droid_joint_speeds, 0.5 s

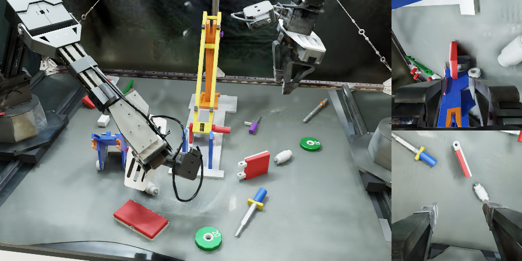R joints 14 -20 20 -2 74 2, -65 -171 248, -5 25 -97, 98 22 1, 42. L joints -31 40 -6 28 102 -34, -91 128 69, 71 31 -63, -69 20 -69, 30. Camera -745 -87 587, 82 11 -56, 13 -99 0

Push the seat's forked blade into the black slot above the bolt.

[0.00, 0.00, 0.00, 0.00, 0.00, 0.00, 0.36, 0.00, 0.00, 0.00, 0.00, 0.00, 0.00, 0.57]
